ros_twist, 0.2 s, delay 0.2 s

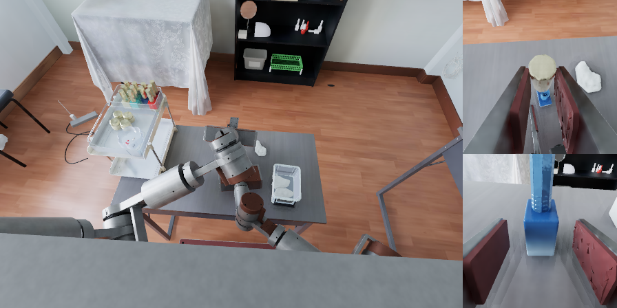R 528 6 26, 94 13 -31, 13 -99 0, 45. L 540 17 169, 66 -7 -75, -9 -100 1, 16. Base. Head 3 58. Camera 61 2 790, 53 3 -85, 6 -100 0

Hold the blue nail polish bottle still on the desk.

right_twist: {linear: {x: 0.010, y: 0.000, z: -0.005}, angular: {x: 0.00, y: 0.00, z: 0.00}}
right_gripper: {position: 0.045}
left_twist: {linear: {x: 0.000, y: -0.007, z: -0.007}, angular: {x: 0.02, y: 0.00, z: 0.00}}
left_gripper: {position: 0.011}
cmd_vel: {linear: {x: 0.000, y: 0.000}, angular: {z: 0.00}}
head: {pan: 0.00, tilt: 0.00}
